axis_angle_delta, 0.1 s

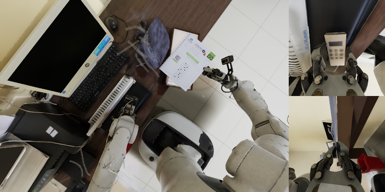R 164 -561 56, 99 15 0, 0 0 -100, 2. L 368 -91 35, 11 -12 -99, -96 -28 -7, 55. Camera 373 -218 780, -3 -1 -100, -81 -59 3

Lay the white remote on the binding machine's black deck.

right position: 0.0 0.0 0.0; rotation: 0.81 0.46 -0.38 0.1; gripper: 3.0
left position: 0.0 0.0 0.0; rotation: 0.39 -0.70 0.59 0.1; gripper: 7.5
